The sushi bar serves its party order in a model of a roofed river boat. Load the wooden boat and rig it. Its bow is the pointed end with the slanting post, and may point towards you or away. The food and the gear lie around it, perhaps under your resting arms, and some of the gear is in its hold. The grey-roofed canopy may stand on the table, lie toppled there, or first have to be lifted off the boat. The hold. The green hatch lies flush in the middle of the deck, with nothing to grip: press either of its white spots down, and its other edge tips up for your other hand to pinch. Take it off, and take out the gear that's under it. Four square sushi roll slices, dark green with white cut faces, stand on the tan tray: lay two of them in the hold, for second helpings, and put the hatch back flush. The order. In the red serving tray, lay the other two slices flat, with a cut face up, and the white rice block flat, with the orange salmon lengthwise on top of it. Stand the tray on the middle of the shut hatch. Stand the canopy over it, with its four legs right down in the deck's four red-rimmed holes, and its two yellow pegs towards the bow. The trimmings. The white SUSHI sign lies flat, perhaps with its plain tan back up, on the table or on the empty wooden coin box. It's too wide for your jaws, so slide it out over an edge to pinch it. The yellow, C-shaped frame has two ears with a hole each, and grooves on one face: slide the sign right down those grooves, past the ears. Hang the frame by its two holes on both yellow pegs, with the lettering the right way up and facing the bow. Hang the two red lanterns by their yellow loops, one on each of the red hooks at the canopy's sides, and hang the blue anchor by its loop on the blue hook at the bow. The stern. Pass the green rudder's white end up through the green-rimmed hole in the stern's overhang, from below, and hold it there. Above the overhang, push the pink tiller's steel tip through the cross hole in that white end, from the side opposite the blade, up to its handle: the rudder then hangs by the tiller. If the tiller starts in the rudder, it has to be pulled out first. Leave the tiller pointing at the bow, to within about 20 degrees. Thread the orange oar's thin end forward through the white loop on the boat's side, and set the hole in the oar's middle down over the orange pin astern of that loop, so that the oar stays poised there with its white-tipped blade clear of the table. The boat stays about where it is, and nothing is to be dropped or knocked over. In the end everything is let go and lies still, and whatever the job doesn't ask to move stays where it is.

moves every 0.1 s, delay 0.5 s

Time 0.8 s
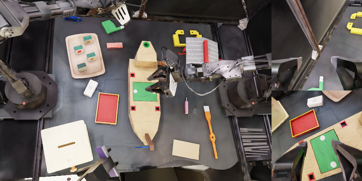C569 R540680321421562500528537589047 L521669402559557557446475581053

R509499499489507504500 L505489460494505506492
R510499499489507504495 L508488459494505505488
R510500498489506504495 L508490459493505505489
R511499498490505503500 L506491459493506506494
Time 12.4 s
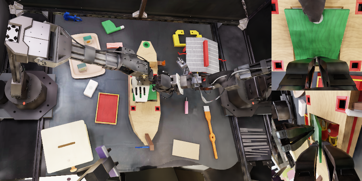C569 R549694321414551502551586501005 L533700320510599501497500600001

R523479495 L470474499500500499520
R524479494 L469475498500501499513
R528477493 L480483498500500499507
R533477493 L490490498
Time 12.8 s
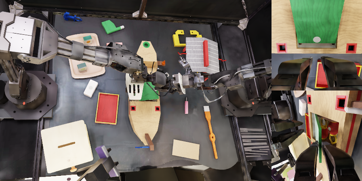C569 R552691321414552502552586501005 L525693320509600501497500600017

R526483494 L496496499
R519485487497496495496 L498496499
R517486480495492489496 L498496499
R520482480496492486496 L499496498
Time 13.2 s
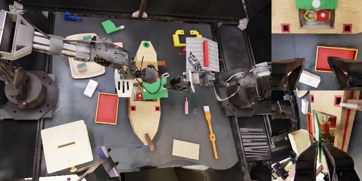C569 R560685322414551502551586501005 L516686319510600500497500600039

R522477484497493486496 L499496499
R527476493502494486496 L499496499
R531475498503496485496 L499496499
R534476504503500486496 L499496499
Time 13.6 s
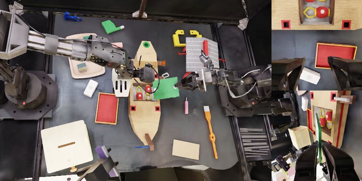C569 R569679320416555500555584501004 L514685319510600500497500600039

R533479508504502487496 L499496499
R527482509504503490496 L499495499
R522484508503503492496 L499496499
R517486508502503494496 L499497499
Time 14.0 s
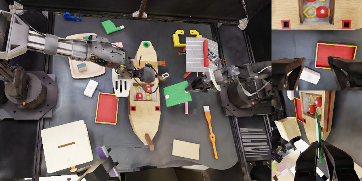C569 R579674315428569492569572504004 L514685319509600500497500600039

R514488507502503495496 L500497499
R510489506502503497496 L500498500
R508490505501503498496 L500498499
R506492504501502498496 L499498500
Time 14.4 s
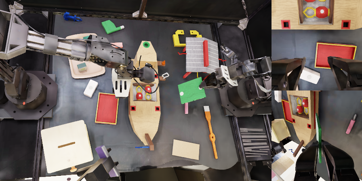C569 R589669317439579495579561506004 L514685319510600500498500600039

R505492503501502498496 L499498500
R504492503 L500497499
R504492503501502498496 L500498499
R503493503 L500497500
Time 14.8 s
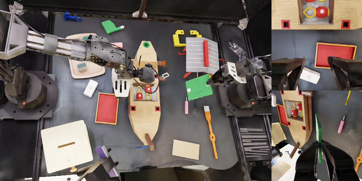C569 R596666320445583500583555505004 L514685319510600500498500600039

R501493502 L500497499
R499494501 L500497500
R497495501 L500497500
R497496501 L500497499
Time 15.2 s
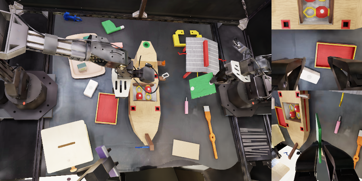C569 R599665322447585502585553504004 L514685319510600500498500600039

R497496501 L500497499
R496494501 L500497499
R496495501 L500497499
R497497501 L500497499
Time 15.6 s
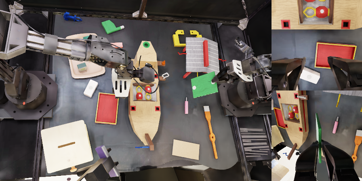C569 R600664322448585503585552504004 L514685319510600500498500600039

R498498500 L500498500
R498498500 L500498500
R498498501 L500497499
R498498500 L500497499
R498499500 L500497500
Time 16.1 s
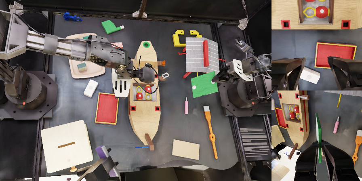C569 R600663322447585503585553504004 L514685319510600500498500600039

R498499500 L500497500
R498498500 L500497500
R498499500 L500497499
R498498500 L500497499
R498499500 L500497499
R498498500 L500497499
R498498500 L500498500
R498498500 L500497500
R498498500 L500496499
R498498500 L500496499
R498498500 L500497499
R498499500 L500496500
R498498500 L500497500
R498498500 L500497500
R498498500 L500497500
R498498500 L500497500
R497498500 L500497500
R498498500 L500497499
R498499500 L500497500
R498498500 L500496499
R498498500 L500497500
R498498500 L500497500
R497498500 L501497500
R498499500 L500497499
R498498500 L500497500
R498498500 L506498502501491497500
R498498500 L512499505502483496500
R497499500 L517500506503479495500
R498498500 L519501507503479496500
R498498500 L521500506503479495500
R498498500 L522500506503479495500
R498499500 L523500507503479495500
R498499500 L522499507503479495500
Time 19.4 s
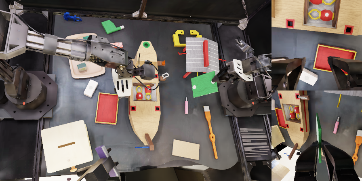C569 R600663322447585503585553504004 L515685320512599503484499599039

R498499500 L522499508504479495500
R498498500 L522499507504479495500
R498498500 L522499507504479495500
R498499500 L521499507503479495500
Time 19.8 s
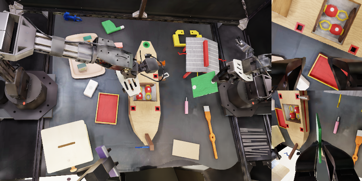C569 R600663322447585503585553504004 L521686322514599510457497590039

R498498500 L521499507503479495500
R498498500 L521498507503478495500
R498498500 L521498508504478495500
R498498500 L521498507504479495500
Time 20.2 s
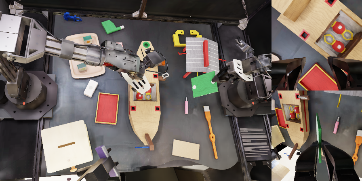C569 R600663322447585503585553504004 L527687325515597517433497575039

R498498500 L521498507504479495500
R498499500 L520498507504479495500
R498498500 L514497506503487497500
R497498500 L512497506503488497500
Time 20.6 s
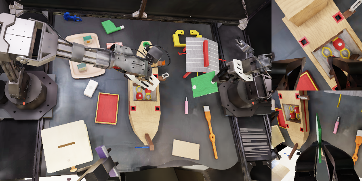C569 R600663322447585503585553504004 L532688327514596523417498556039

R498498500 L513497505503487497500
R498499500 L514496505503487497500
R498498500 L510496503502492498500
R498498500 L508497503502493498500
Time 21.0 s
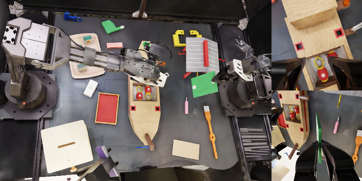C569 R600663322447585503585553504004 L538689329510595530404501529039

R498498500 L510496502502492497500
R498499500 L511496504502490497500
R498499500 L511495504502489497500
R498499500 L509495504502492498500
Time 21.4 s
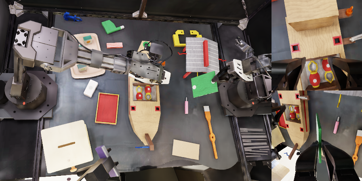C569 R600663322447585503585553504004 L541690331507594534401503514039

R498499500 L506496503502496499500
R498498500 L504495502
R498499500 L503495501
R497498500 L503494501
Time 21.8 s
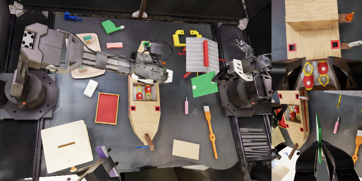C569 R600663322447585503585553504004 L543690332505593536400505503039

R498498500 L503495500
R498498500 L503494501
R498498500 L503494501
R498498500 L503494501
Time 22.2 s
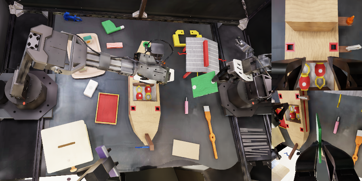C569 R600663322447585503585553504004 L544691332504593537400505498039

R498499500 L503495501
R498499500 L503494501
L503494501
L503495501
R498499500 L503494501
L503494501
R498499500 L503496500
R499499500 L503496500
L502495500
L501496501
L502496501
L502496501
L501496500
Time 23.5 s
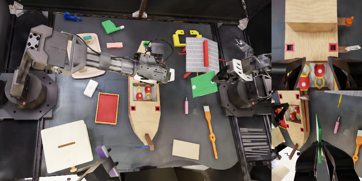C569 R600663322448585503585552504004 L545690332504593537400505498039

L502496501
L501497500
L502497500
L502496500
L501507491
L500519482
L499518484
L500518483500501501496
L500519485
L500517488
L499517491
L499516495
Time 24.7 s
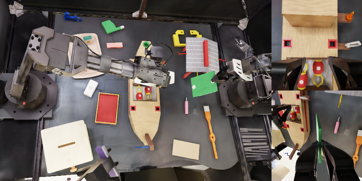C569 R599663322448585503585552504004 L546693329505593537400507497039

L499516499
L499512502
L498510504
L497509505
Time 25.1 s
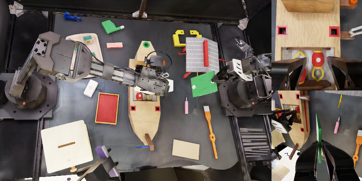C569 R599663322448585503585552504004 L546699324505593537400506498036

L497508507
L498506506
L498502505
L499500504
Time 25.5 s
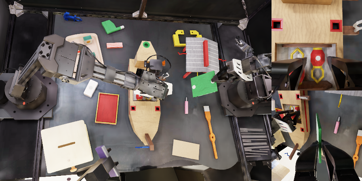C569 R599663322448585503585552504004 L547704323505593537400506498036

L500498503
L501497503
L501497503
L501498502500499499464
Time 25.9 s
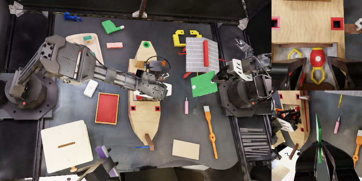C569 R599663322448585503585552504004 L547706323506593537400506499036

L501498502500499499464
L501496503500499499474
L500497503501499500474
L501497503501499500474
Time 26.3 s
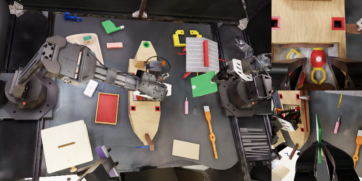C569 R599663322448585503585552504004 L547706323505593537400505499036

L501497503
L501497503
L501497503
L502496503
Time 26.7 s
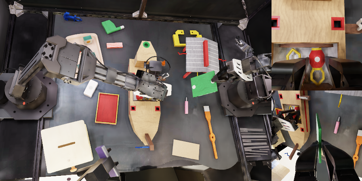C569 R599663322448585503585552504004 L547706323505593537400506498027

L501497503
L501497503
L501497502
L502497503
L502496503
L501497503
L501497503
L502496502
L501497503
L501497503
L501497503
L501497502
L501497503
L502478502
L501459502500500500490
L509454494498508500490
L515455487496515499490
L519469481496520499490
L519480479496521500490
L520487476496522500490
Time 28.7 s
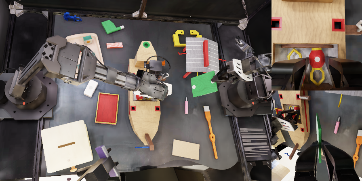C569 R599663322447585503585552504004 L547704323503593537400504497027

L520492476496522500490
L519497476496523501490
L519497475496523500490
L519499475497523500490
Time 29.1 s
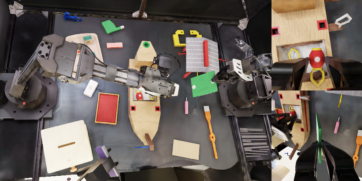C569 R599663322447585503585552504004 L551694320507594533401502515027

L519499475497523499490
L519501474497523498490
L519500475498523498490
L518502475498523498490
